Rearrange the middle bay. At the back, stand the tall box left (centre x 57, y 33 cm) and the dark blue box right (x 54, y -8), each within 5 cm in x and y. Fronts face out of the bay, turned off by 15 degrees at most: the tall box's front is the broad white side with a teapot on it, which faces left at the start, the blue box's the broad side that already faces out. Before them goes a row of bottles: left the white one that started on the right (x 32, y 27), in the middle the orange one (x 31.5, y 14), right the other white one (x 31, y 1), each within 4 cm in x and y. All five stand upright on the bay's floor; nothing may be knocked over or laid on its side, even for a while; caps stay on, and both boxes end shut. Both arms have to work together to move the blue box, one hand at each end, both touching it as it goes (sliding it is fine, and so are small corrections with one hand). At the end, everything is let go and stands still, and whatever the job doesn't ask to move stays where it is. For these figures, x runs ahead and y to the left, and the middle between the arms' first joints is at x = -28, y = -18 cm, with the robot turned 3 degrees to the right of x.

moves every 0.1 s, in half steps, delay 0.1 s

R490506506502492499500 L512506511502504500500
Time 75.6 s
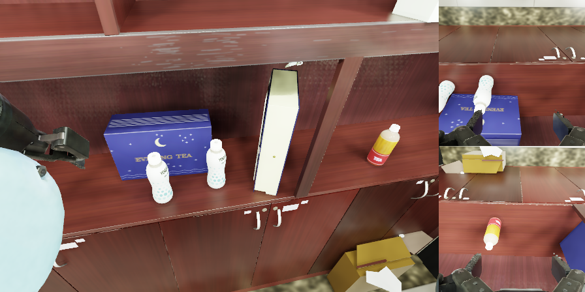C540 R657564371493587550402504480087 L431570324489588546402497481088

R481512512506486499500 L523512522506508499500
R455526526513468499500 L551526552513516499500
R438536536518458500500 L571536571517524498500
R419546546523442499491 L595546591522532495491
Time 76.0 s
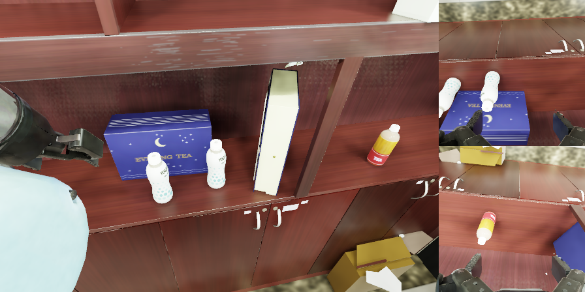C540 R652567374487584553405505468087 L437572329492585551401499487088

R413552551527438500491 L602552597524534494491
R407554551528436503477 L605554602525536492477
R407556551528436505485 L605554602523536491485
R407554551527436507470 L604554604522538487471
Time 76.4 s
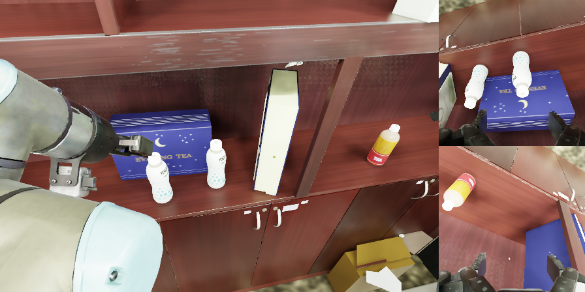C540 R636577384465574557424513436071 L456581348508576564400504509072

R409556554527436509484 L607554602522538485485
R407556551528436513469 L605556602521538482471
R407558551526436512484 L603554601519536482485
R407556551527436515469 L602556603515538479471
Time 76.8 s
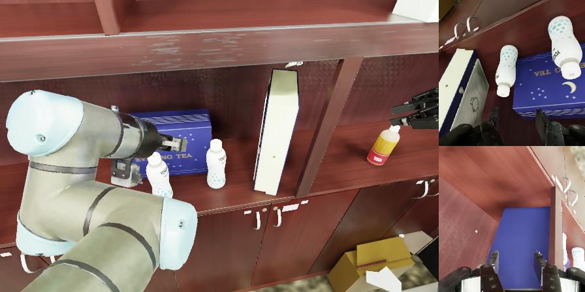C540 R619587393438562548455523414040 L476591367532565569406510534043

R407556551525438516483 L602552603513538479484
R407554551524438520472 L602550603512540478472
R405556551521438522487 L602546605508540477486
R407554551521438524483 L600540607503542480481
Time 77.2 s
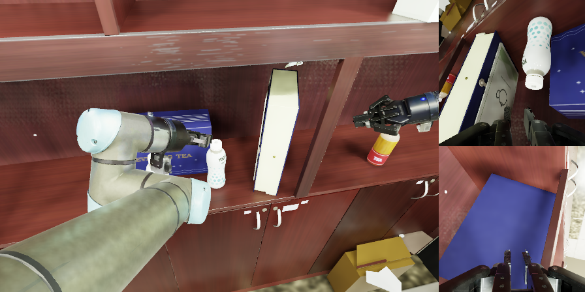C540 R602598403416548527489534407010 L495600386557553563420519557015

R410552550521440526495 L601536609498542483491
R414544547516446527495 L599526611492544490494
R419538544514450526500 L598522612489546493500
R424522541510454527500 L591512607486544497500
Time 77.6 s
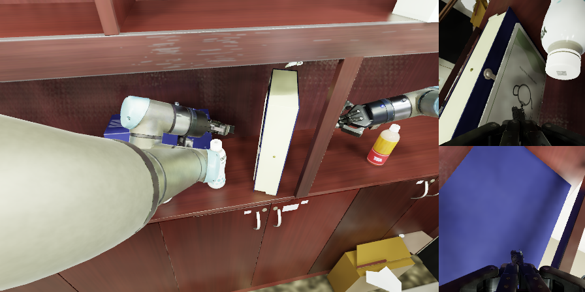C540 R585607412405531498517545412000 L513606406577547543441527576001

R430512541508458527500 L587512599486540497500
R440498537505466524500 L573506582486530499500
R447494532505470522500 L562506569488524499500
R462490522503478515500 L537502542491516502500
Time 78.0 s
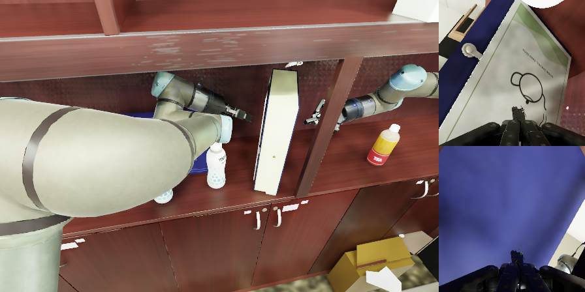C540 R574609418404518476529552420000 L527607422585548521459534585001

R473494516502484511500 L526502527496512501500
R488498505499494504500 L510502511
R495500503 L507502506
hold
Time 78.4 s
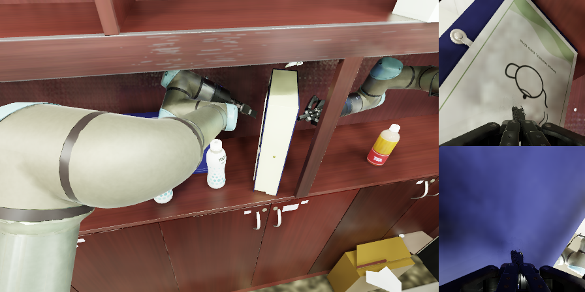C540 R569607421406510466534555424000 L532607428586549513466538586001

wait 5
R496500501 L504500499
R493500502 L507500498
R485500503 L513500497
R480502505 L518502494
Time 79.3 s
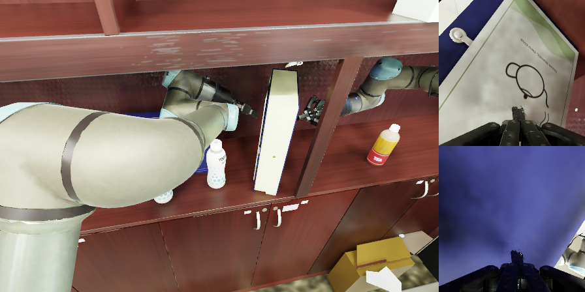C540 R568607422406510466534555424000 L533607428586549512466538586001

R476504506 L522502493
R478504507 L524502494
R483504504 L517498496
R487504503 L511498497
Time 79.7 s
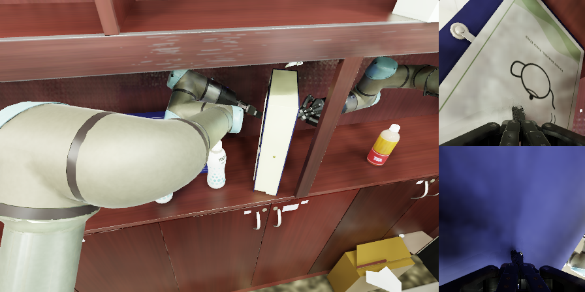C540 R564607422406510466534556424000 L537608427586549512466538586001

R493504502 L504500499
R496504501
R496504501 L503498497
R496504499 L503498497
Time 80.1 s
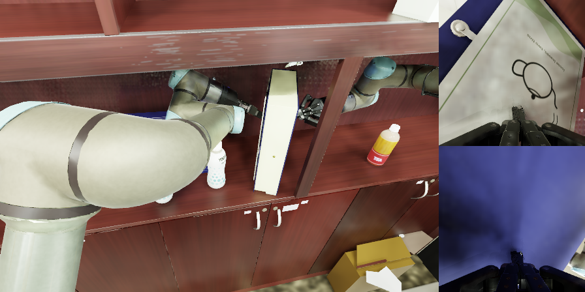C540 R563606423406511466534555424000 L538608427586549513466538586001

R496504499 L503498497
R498504500 L503498497
R498504500 L505498497
R498504500 L505498497
R496494501 L505486497
R496484501 L505474497
R499482506 L508470502
R502484511 L511470505500498500500
R508492527 L519482515
R514500536 L524490520500496500500
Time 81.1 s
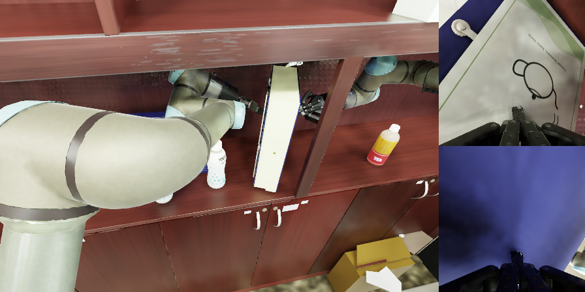C540 R564603424406511466534555424000 L538604428586550513465538585001

R520504552 L531492532500496498500
R524504561500498500500 L536498538500494498500
R527504566 L542498539500494500500
R528504560500498498500 L543498533500494500500
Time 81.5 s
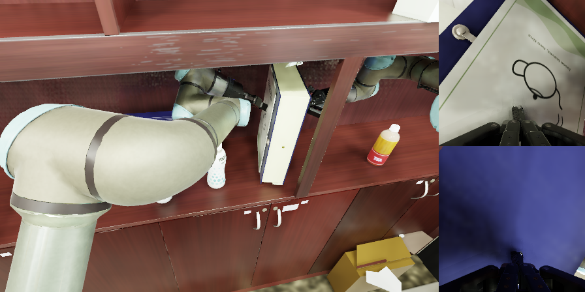C540 R568603434407511466534556424000 L543604435585550517461538584001

R529504548 L547496518500494500500
R529504540500498498500 L550498506500494498500
R529504524 L552496488500494500500
R529504515 L554498480498494500500
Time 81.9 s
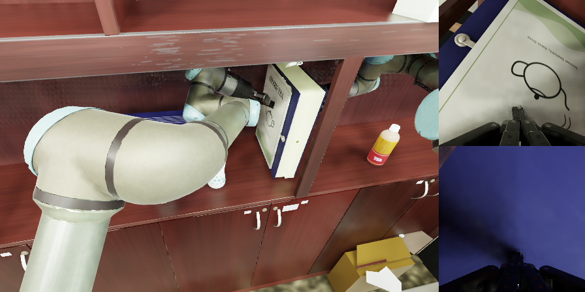C540 R574603444407512466535556425000 L550604438584550521457538582001

R524504504500496500500 L550496473498494500500
R518504502 L543488475
R511504498 L531488481
R507504498 L524488485502500499500
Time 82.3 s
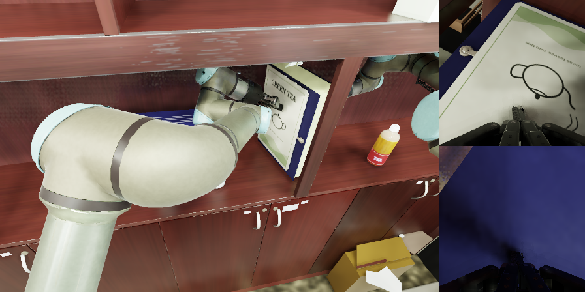C540 R579603445407512464536556426000 L557605435583550523454540580001

R499504498 L515490491
R497504497 L510490492
R495504497 L507490496
R495502497 L507490496
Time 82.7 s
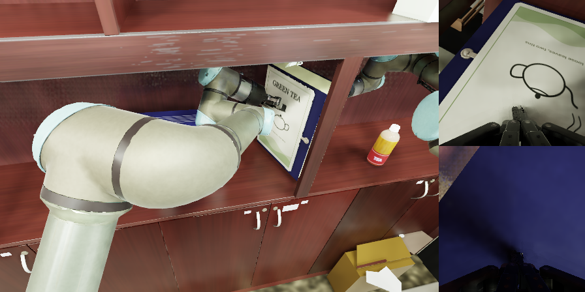C540 R580603446407512464536556426000 L559605434583550524454539580001

R495502497 L507490498
R495502497 L507490498
R495504497 L507492498
R493504496 L507492496
R493504496 L507492496
R497504497 L510492492
R500504498 L515492491500498500500
R509504498 L527492484
R515504499 L534490479500496498500
R521502499 L546490470502496499500
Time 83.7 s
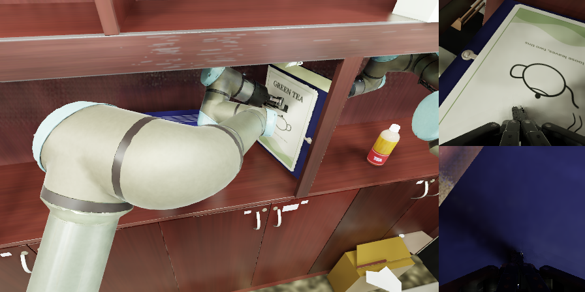C540 R582603446407512464536556426000 L561605433583550525453540579001

R524502502 L556490466502494499500
R527504500498496500500 L564490464502494500500
R527504500 L566490465500492500500
R523504497 L566490467500492500500
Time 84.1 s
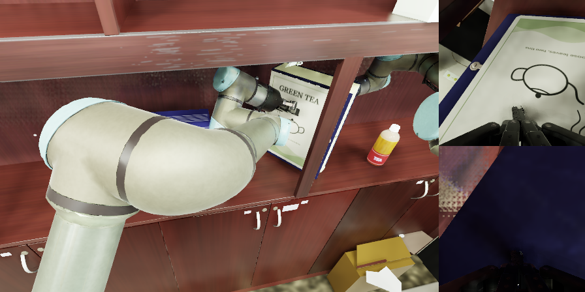C540 R587603447407512464536556426000 L569605428582550528450540577001

R522504495500498498500 L565490471500492498500
R518504494 L555490476502494499500
R514502493 L545488482
R508498492 L528488488502496499500
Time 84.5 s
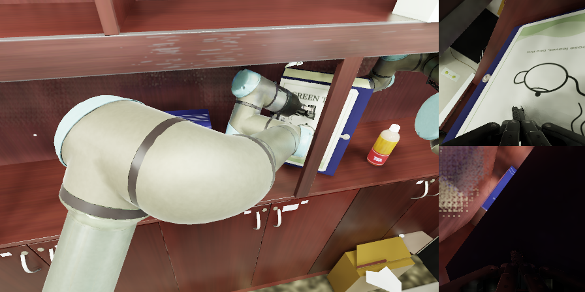C540 R592604447408513464537556426000 L582605422581550531446540574001

R506498493 L518492494
R501506494 L507500498
R499512496 L502510500
R499518496 L500516502
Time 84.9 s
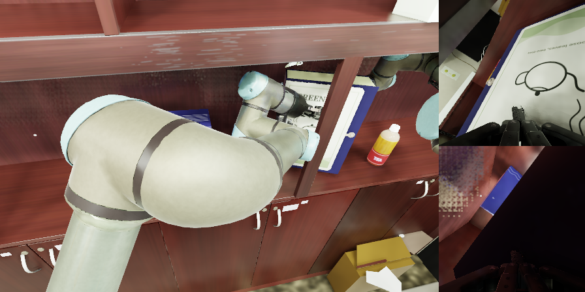C540 R593604447408513463538556426000 L585605420580550532446540574001

R500516498 L498518500
R500510498 L498508500
R499506498
R499504498
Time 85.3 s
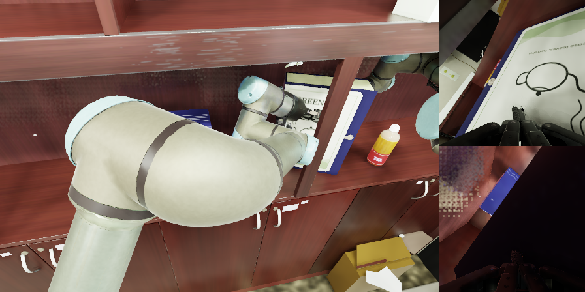C540 R593606447408514463538556426000 L585607420580550533446540574001

R499504498
R499504498
R499504498
R499504498
R499504498
R501504502 L497500495
R504506507 L496500491
R525510516504504501500 L475504484500496500500
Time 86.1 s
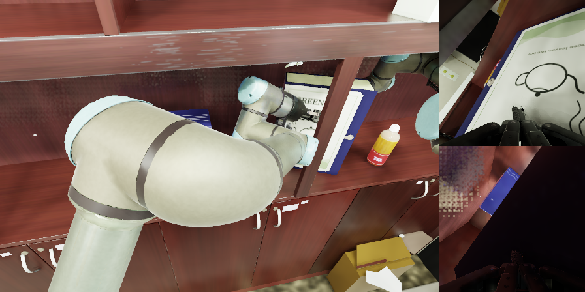C540 R593606447408514463538556426000 L585608420580550533445540574001

R544514521505508503500 L457506481500492498500
R585518516514520503500 L423520477505482497514
R607516508520528503500 L402528478507476498500
R628518488527538498500 L387540466513466499517
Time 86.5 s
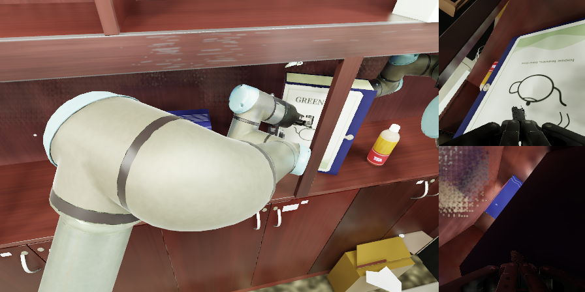C540 R603609450405514471531561427000 L575611416578549539440539570007

R629514478528540496500 L385544456516460502505
R615510460524540494500 L390552438519452505525
R598508454520536493500 L396554427518450509522
R563500435515534489500 L403558419518446511540
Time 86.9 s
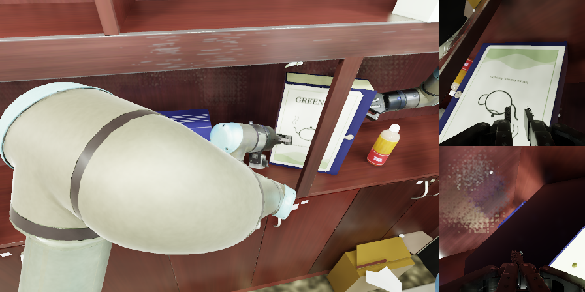C540 R625611445402519498515572432000 L554620407563545563423532555025

R543496424512532486500 L401558416518446513531
R512488402508534485500 L401558418517446514540
R497484392504534484500 L398556420515446516532
R475480383499536485500 L395558431512448517527
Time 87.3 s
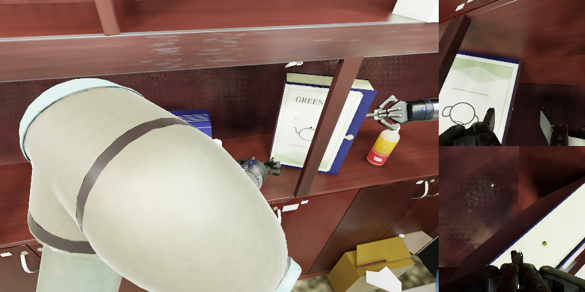C540 R632610430406527521508576435000 L535631392533540585406519527067

R466478385497538485500 L392560443510450517515
R454480394497538487500 L392556461508458518508
R447480405497536489500 L397550473506462518500
R439482419494534492500 L413538485504472515500
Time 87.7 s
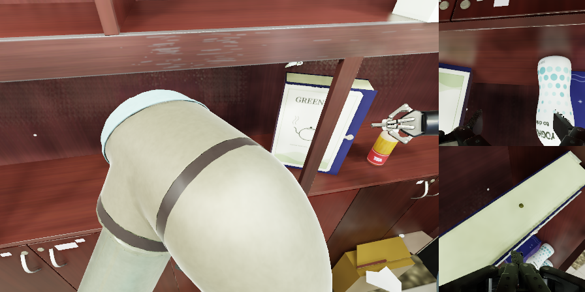C540 R627607412415535540500575434000 L517640383504537593400509500088

R431482428493532494500 L428532491503478511500
R425484434491534496500 L453520497501486506500
R422484434491536496500 L469514499501490504500
R422484434490538498500 L488506499
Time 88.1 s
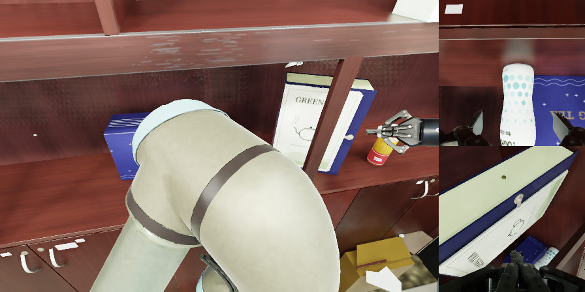C540 R613603396429541557487572432000 L503647381485534593401501484088

R423484434492538498500 L496504499
R434488441494534501500
R445490447494530501500
R465496467496520501500
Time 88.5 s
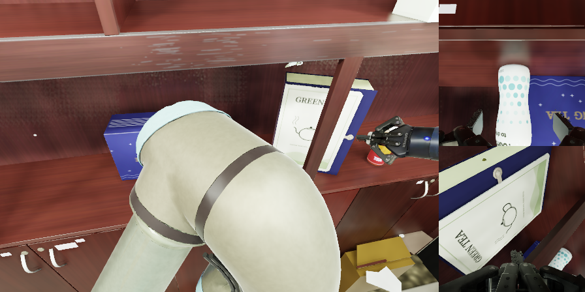C540 R599600385444545570472569433000 L502647381484534593401500483088

R477498478498512501500
R492502492
R495504495
hold
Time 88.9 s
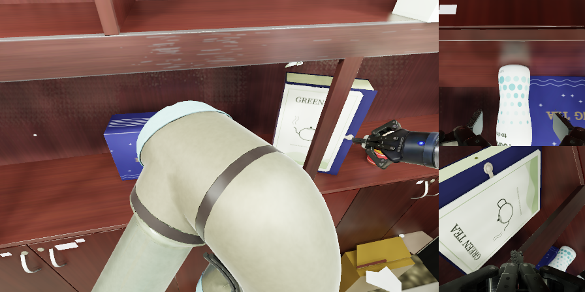C540 R595599381449545573467568435000 L502647381484534593401500483088

hold
hold
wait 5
L498502510
L496502517
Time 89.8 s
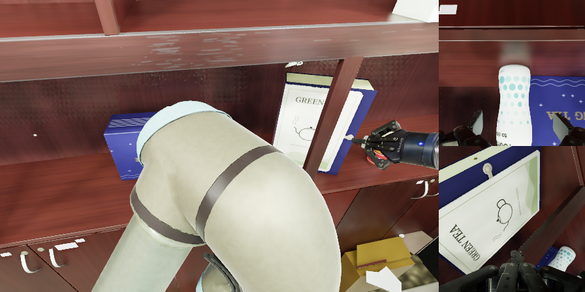C540 R595599381449545573467568435000 L502647381484534593401500483088

L491506537
L490510551
L486514567
L484514572
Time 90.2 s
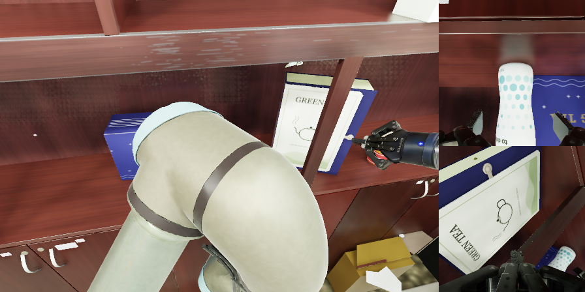C540 R595599381449545573467568435000 L501649388484534593401500483088

L484514574
L484516572
L487514563
L487512552
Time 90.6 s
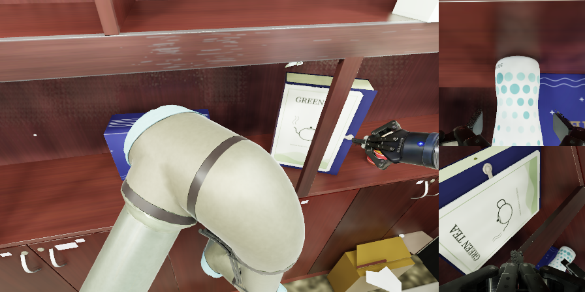C540 R595599381449545573467568435000 L499651402484534593401500483088

L491508535
L492506525
L495502511498500500460
L497500505498500500460
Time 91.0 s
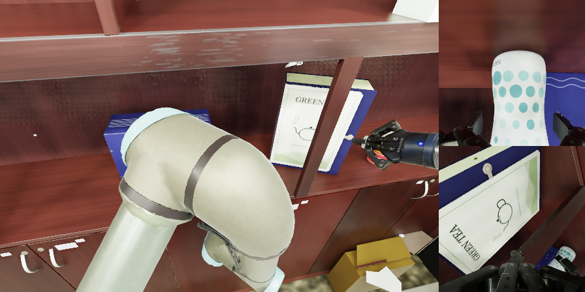C540 R595599381449545573467568435000 L498653408484534593401500483087

L498498500500500500460
L496498499502500500464
L498498500500500500478
L498500500500498500481
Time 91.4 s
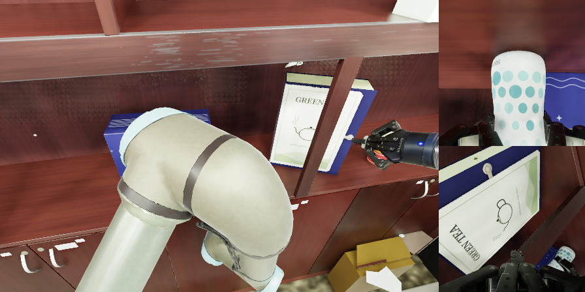C540 R595599381449545573467568435000 L498653408485534593401500484055

L498500500500498500481
L498498500500500500481
hold
hold
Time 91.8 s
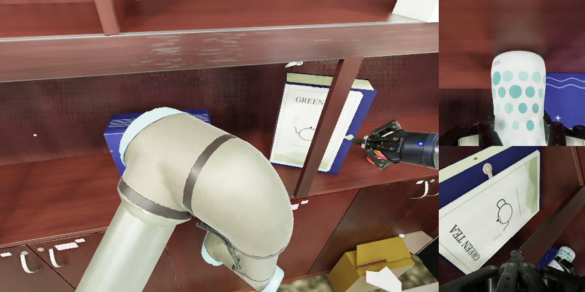C540 R595599381449545573467568435000 L497653408484535593401500483055

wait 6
L500494500
L500488500
L492476490500502500490
L482468481500506500490
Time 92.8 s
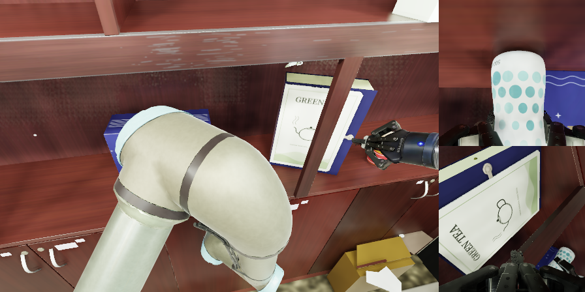C540 R595599381449545573467568435000 L497651408485535592401500483055

L459468455502514500490
L443474437502520500490
L427486412500526500490
L420492404500528500490
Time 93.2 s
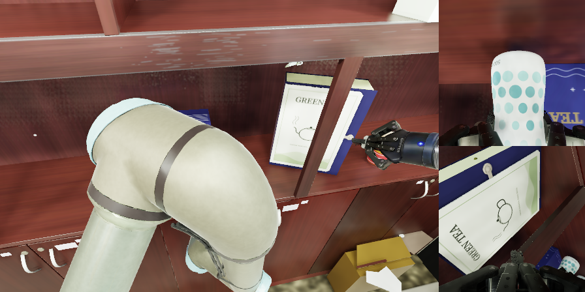C540 R595599381449545573467568435000 L490646399493534594400500493055

L414498395500530500490
L416500395500530500490
L414502399500528500490
L412502404500526500490
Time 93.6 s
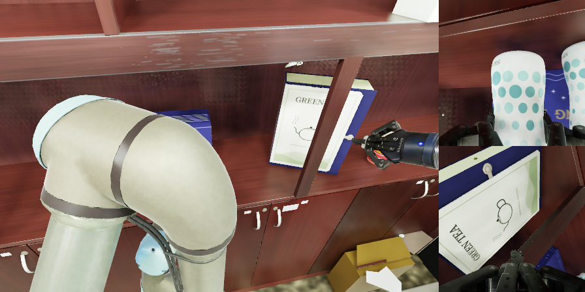C540 R595599381449545573467568435000 L475646380511534593401500512055

L402504421500520502490
L394502435500512500490
L385502466500500500490
L379502483500492500490
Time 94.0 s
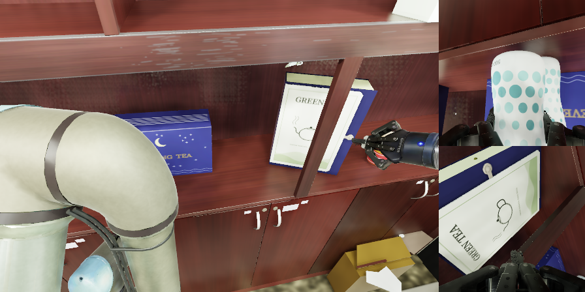C540 R595599381449545573467568435000 L459646367522534591403500523055

L374502510500484502490
L373500523500480500490
L385506534500478500490
L398512531500480500490
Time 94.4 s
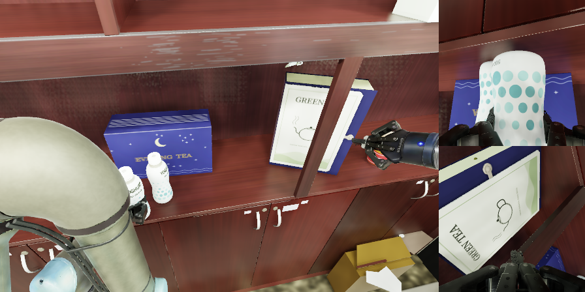C540 R595599381449545573467568435000 L436646367514535593401500515055

L429522522500486500490
L451528515500492500490
L480530507
L491526504
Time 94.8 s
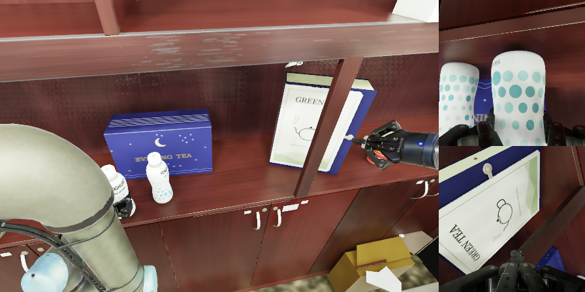C540 R595599381449545573467568435000 L421650372505534594400500505055

L500518500
L500512500
L500504500
hold
